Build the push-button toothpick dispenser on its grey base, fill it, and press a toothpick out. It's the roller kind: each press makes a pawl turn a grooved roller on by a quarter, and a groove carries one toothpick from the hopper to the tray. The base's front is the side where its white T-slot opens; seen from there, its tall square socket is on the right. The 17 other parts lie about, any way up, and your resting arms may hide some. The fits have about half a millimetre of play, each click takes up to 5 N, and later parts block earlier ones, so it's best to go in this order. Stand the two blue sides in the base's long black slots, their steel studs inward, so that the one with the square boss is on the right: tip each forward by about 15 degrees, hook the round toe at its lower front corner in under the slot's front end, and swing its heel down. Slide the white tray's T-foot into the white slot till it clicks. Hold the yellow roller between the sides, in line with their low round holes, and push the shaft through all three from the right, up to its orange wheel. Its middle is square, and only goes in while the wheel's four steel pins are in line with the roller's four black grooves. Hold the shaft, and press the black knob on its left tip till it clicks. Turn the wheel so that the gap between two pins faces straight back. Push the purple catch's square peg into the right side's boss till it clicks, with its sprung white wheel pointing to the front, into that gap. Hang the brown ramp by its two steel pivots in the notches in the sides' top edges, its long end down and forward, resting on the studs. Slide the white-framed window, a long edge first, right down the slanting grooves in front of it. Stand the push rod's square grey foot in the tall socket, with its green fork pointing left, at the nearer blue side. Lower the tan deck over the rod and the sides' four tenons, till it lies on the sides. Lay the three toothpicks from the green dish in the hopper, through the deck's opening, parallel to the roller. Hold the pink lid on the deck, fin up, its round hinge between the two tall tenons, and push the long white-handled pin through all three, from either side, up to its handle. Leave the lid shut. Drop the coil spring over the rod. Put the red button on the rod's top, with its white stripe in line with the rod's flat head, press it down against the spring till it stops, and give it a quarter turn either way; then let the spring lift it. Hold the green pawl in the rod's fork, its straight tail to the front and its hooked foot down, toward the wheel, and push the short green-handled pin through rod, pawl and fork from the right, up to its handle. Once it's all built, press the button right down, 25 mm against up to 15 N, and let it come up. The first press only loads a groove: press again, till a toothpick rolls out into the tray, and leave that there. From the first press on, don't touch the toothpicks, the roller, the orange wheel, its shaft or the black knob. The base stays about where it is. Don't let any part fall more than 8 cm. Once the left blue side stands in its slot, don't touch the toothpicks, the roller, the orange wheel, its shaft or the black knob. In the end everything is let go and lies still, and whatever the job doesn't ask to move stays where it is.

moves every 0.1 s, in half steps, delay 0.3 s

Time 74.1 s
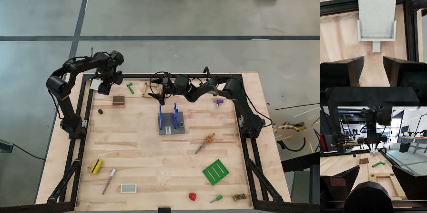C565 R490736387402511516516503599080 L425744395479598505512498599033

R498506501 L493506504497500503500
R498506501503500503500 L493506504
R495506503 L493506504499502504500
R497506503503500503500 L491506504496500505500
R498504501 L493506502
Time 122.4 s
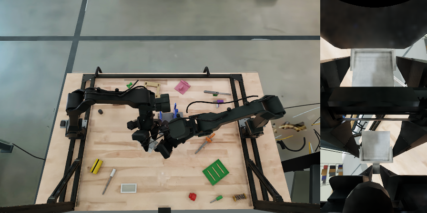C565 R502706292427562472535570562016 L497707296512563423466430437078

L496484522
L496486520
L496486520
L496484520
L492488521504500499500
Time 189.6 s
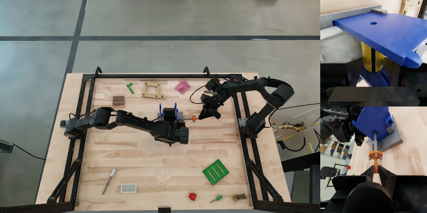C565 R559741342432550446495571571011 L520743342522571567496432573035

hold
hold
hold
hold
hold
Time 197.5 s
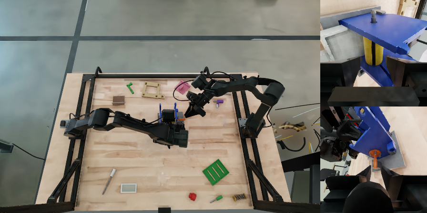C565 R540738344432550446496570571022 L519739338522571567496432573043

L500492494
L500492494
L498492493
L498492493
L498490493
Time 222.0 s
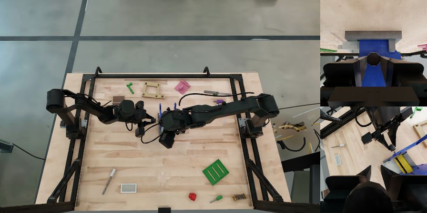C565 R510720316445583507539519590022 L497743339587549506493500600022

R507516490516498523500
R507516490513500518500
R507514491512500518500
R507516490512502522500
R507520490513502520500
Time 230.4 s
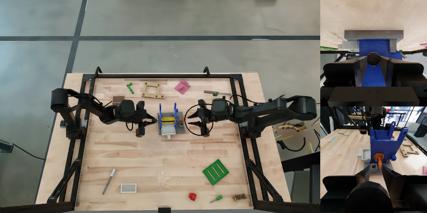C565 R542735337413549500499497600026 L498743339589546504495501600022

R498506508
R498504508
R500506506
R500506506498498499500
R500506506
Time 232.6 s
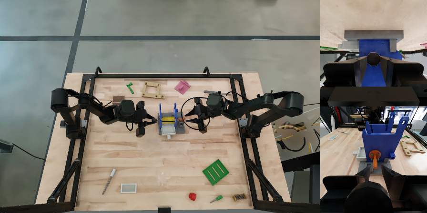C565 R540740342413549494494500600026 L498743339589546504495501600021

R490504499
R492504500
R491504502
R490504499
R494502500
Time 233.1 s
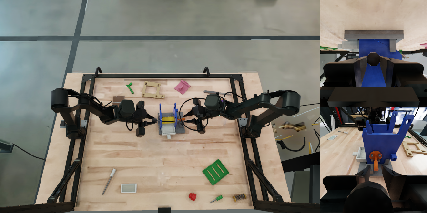C565 R538741342413549494493500600026 L498743339589546504495501600021

R494502500
R492504500
R494504500
hold
hold
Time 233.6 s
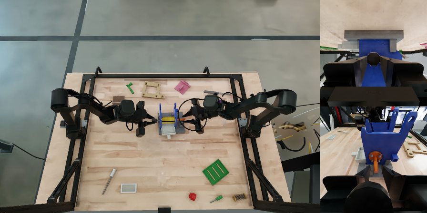C565 R536742341413549494493500600026 L498743339589545504495501600021

R498500499498500501473
R498500499498500501473
R500500500500500500485
R500500500500500500490
R500500500500500500490
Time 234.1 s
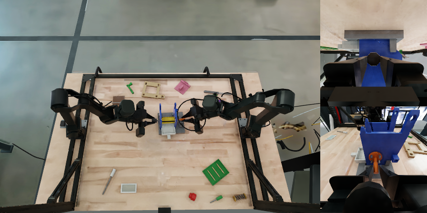C565 R535742342413549494493500600013 L498743339589545504495501600021

R500500500500500500490
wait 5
L504500501
L506502500
L510500501
L510500501
L510500501
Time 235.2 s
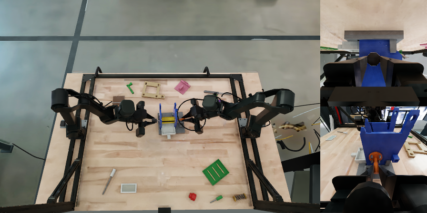C565 R535742341413549494493501600011 L499743339589546504495501600021

L513498499
R498500499 L510500501
R496500501 L508500502
R496498501 L508500502
R496498499 L508500502
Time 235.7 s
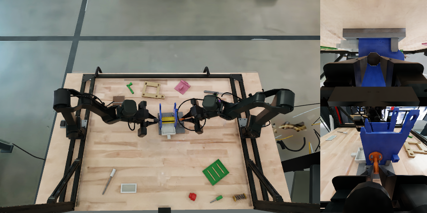C565 R535742341413549494493501600011 L501743339589545504495500600021

L504500501
R496498501
R496498499
hold
R496498499
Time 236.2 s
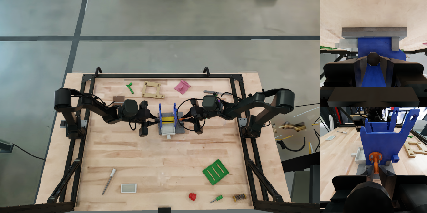C565 R535742342413549494493501600011 L502743339589545504496500600021

R496498499
R496498499
hold
R498500499500500500514 L502500501500498500514
R498500499500500500512 L502500501500498500510
R496498499499498502510 L502500501500500500508
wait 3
R506498500 L496496499
R508496500 L492494500
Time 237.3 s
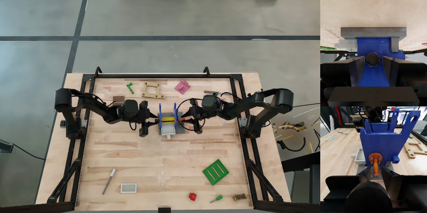C565 R534742342413549494493501600022 L502743340589546504495501600031

R511496499 L488494499
R510496501 L488496499
R510496501 L490496499
R508496500 L490496499
R508496500 L490496499
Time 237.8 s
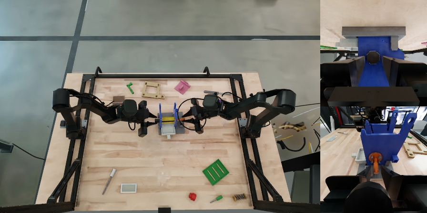C565 R536741342413549494493501600022 L501742340589546504495501600031

R508496500 L490496499
R510496501 L490496499
R510498501 L490496497
R508498500 L490496499
R508496500 L490498499
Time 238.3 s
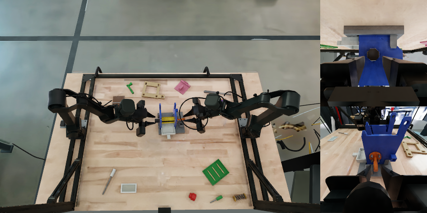C565 R538740342413549494493501600022 L499741339589546504495501600031

R508496500 L490496499
R508496500 L490496499
R504498499 L494498500
hold
hold
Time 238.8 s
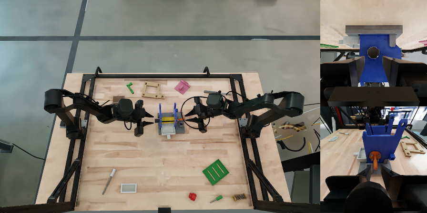C565 R540739342413549494493501600022 L497740339589545504495501600031

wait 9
R504496501
R515488504501500498500
R533478507
R547470509
R556470508
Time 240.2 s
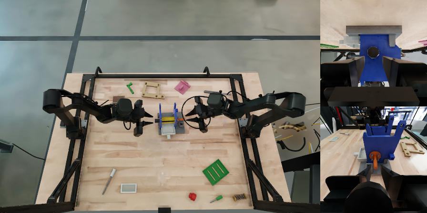C565 R541738342413548494493501600022 L496740339589546504495501600031

R558470502501500498500
R555476497
R545484496
R528490498
R511496497
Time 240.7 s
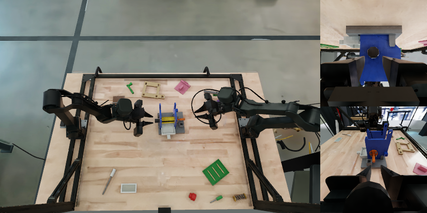C565 R553731344413549494494501600022 L496740339589546504495501600031

hold
hold
hold
hold
hold
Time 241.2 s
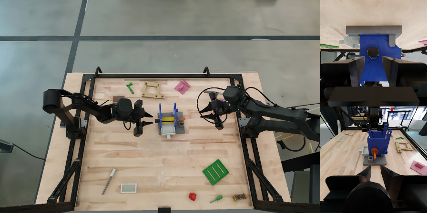C565 R557729343413549494493501600022 L496740339589546504495501600031

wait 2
R502502507502502499500
R505508518504504495500
R513516535506506487500
R521522552509508482500
R531528565511510476500
R542534570510510472500
R556536574507510469500
R565538573503508468500
R573536567499508468500
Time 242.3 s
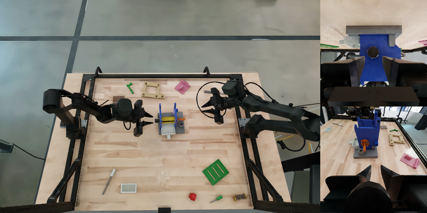C565 R563734355421561503499495600022 L496740339589546504495501600031

R579534560496504472500
R584530549491502474500
R583524538488502478500
R580520527487500482500
R571516520487498488500
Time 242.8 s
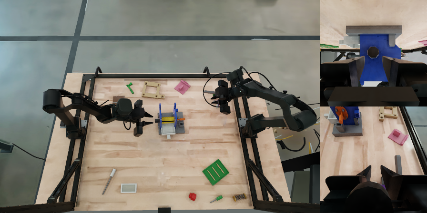C565 R578741369438578507504494600022 L496740339589546504495501600031

R563512514488498492500
R550506508488500497500
R537504502490500497500
R521502500494498498500
R508502500
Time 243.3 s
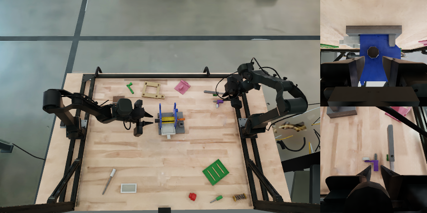C565 R598745376448585496503506600022 L496740339589546504495501600031

hold
hold
hold
hold
hold
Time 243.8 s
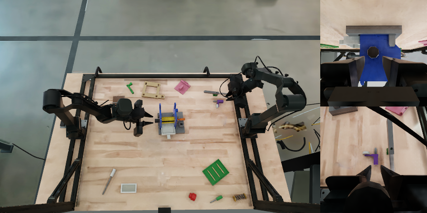C565 R601746376449586493502509600022 L496740339589546504495501600031

R496506501500500500510
R492514500500502500510
R490516499500502500506
R490516499
R494510500
R494508500
R494510500
R492510500
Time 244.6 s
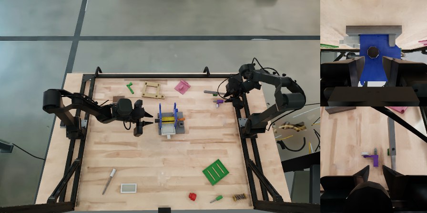C565 R600749376449586494503509600031 L496740339589546504495501600031

R494510498
R494508500
R494508498
R494508498
R494508500
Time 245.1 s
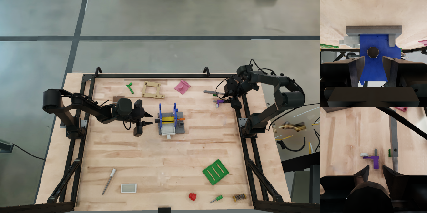C565 R598751376449586494503509600031 L496740339589546504495501600031

R494508500
R494508498
R496508499
R496508499
R494508498
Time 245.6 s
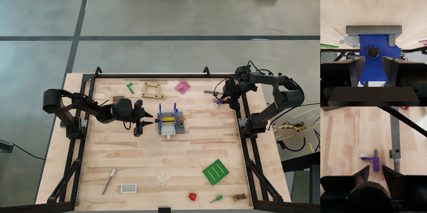C565 R597753376449586494503509600031 L496740339589546504495501600031

R494508498
R498504499
hold
R501500498499500502469
R500500500499500502469
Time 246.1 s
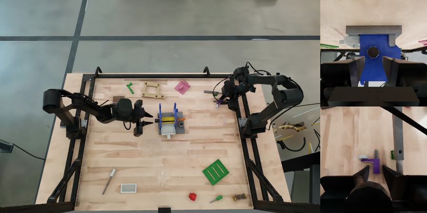C565 R596755376449586493503509600031 L496740339589546504495501600031

R498500499500500500481
R500500500500500500487
R500500500500500500487
R500500500500500500487
hold
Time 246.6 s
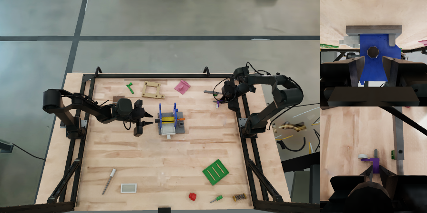C565 R596755376449586493503509600014 L496740339589546504495501600031

hold
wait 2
R500488500
R500476500
R500478500
R499488502
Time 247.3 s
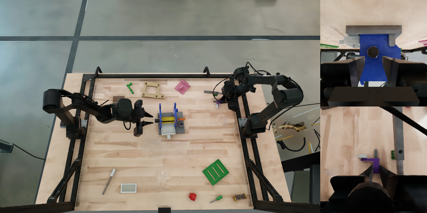C565 R596755376449586493503509600014 L496740339589546504495501600031

R499496502
hold
hold
hold
R494496498
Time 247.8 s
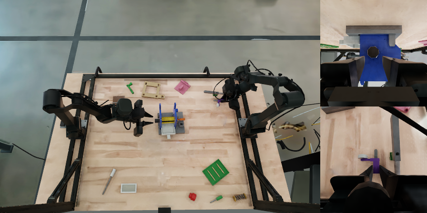C565 R596752375449586493503510599014 L496740339589546504495501600031

R477486493502496499490
R455472483505494495490
R437458474507492496490
R428450461507492498490
R427444450508492500490
R431444443510494503490
R442448440507494506490
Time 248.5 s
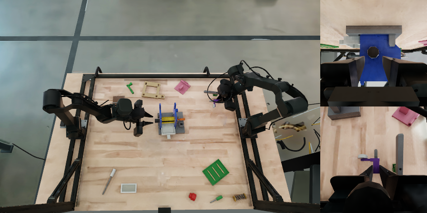C565 R588747372451587494499506600014 L496740339589546504495501600031

R456458450504496507490
R474474468
R489488487
R498496499
hold
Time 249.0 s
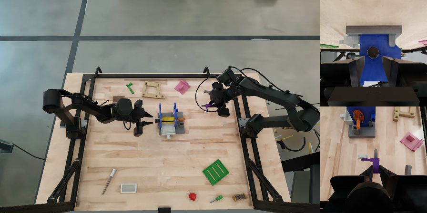C565 R572734359450586496493500600014 L496740339589546504495501600031

hold
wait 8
R489500503
R459508507
R417516505
R390524500
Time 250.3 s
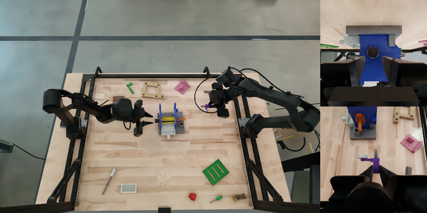C565 R572733358450586497494500600014 L496740339589546504495501600031

R380530489499498502490
R394532478
R429524480
R470512489
R494504498
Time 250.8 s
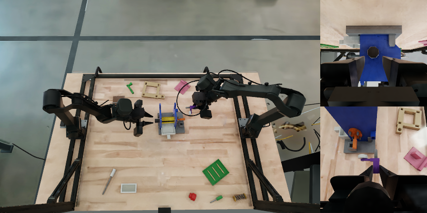C565 R549739357450586497492499600014 L496740339589546504495501600031

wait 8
R496500499500502500490
R492500498
R488500499
R488498499
R490498499
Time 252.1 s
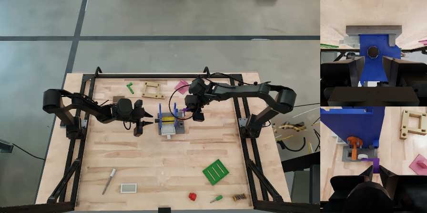C565 R543742356450587497493499600014 L496740339589546504495501600031

R490496499
R489498501
R490500499
R494500498
hold
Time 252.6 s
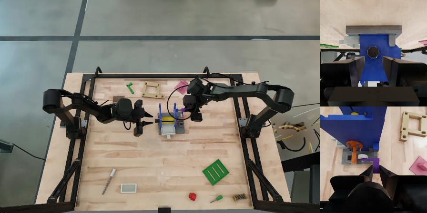C565 R541742355450586497493499600014 L496740339589546504495501600031

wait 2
R496500501
R492500500
R489498501
R490498499
R490498499
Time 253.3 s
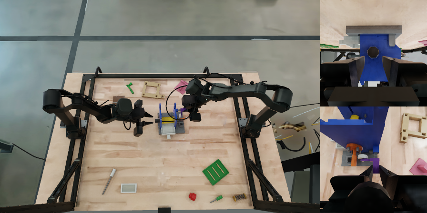C565 R539742355450586497493499600014 L496740339589546504495501600031

R492500500
R492500500
R492500500
R490500499
R490500499
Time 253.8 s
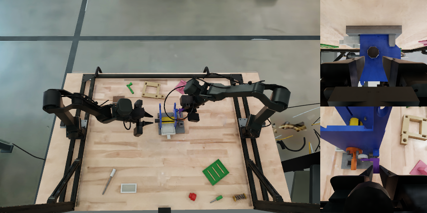C565 R537742355450586497493499600014 L496740339589546504495501600031

R494500500
hold
hold
hold
R498500499499500502514
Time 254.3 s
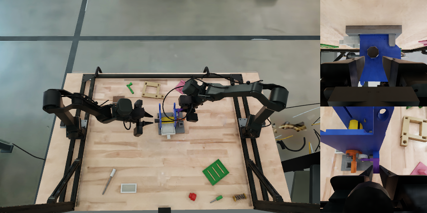C565 R535742355450587497493499600014 L496740339589546504495501600031

R498500499499500502510
R500500500500500500508
hold
hold
hold
R506490500
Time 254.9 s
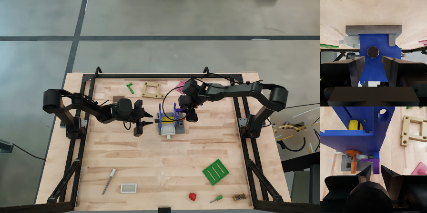C565 R535742355450586497493499600023 L496740339589546504495501600031

R513480499
R516474501
R516474502
R512482501
R506490500
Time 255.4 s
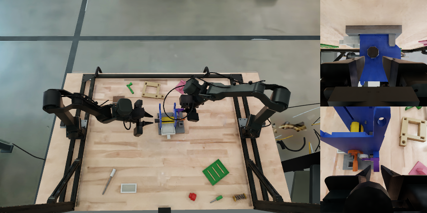C565 R537739355450586497493499600023 L496740339589546504495501600031

hold
hold
hold
hold
hold
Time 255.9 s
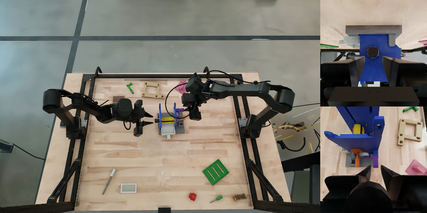C565 R538736355450586497493499600023 L496740339589546504495501600031

hold
R495494509497502503500 L490498505500498506500
R493488519494502507500 L478494512503496511500
R493488525494502507500 L475490514504496514500
R493486523494502507500 L475492514504496514500
R493486523494502507500 L475492514502496513500
R498492516495502505500 L483494510502498509500
R492496512493498509500 L484498512503498511500
R488498511490496512500 L481496515504496516500
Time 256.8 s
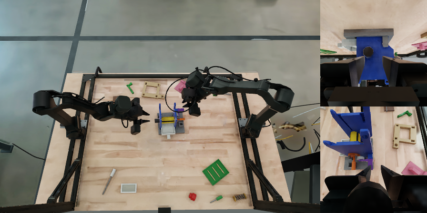C565 R537733360445583495495503600023 L491738342584554508492498600031

R485500515490496514500 L476498518503496520500
R484498514490494514500 L476498520503496518500
R489500509493496510500 L484498514503498511500
R489500509495496511500 L484500514502498513510
R487502511494494513500 L481500515501496517510
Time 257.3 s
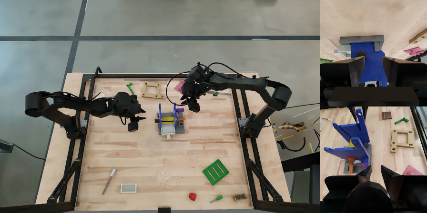C565 R534732363438577488493510599023 L485738345576564511490495599031

R484500512492492514500 L476502518503496520507
R482498512491490516500 L476502520503496520500
R488498507495494511500 L484500512503498511500
R488500507495494509500 L486500513501498511508
R483502508495492511500 L481500515502498515508
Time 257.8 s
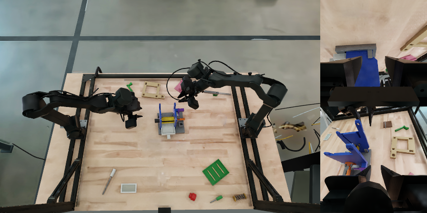C565 R530732366430568480487515598023 L480738349566574514489491599040

R480502511494490515500 L476502520500498521505
R478500510493490517500 L476504520500498521500
R488500507495494509500 L486502513501498513500
R485500508497494510500 L486502513501498513509
R481502509497492512500 L483502516499500516509
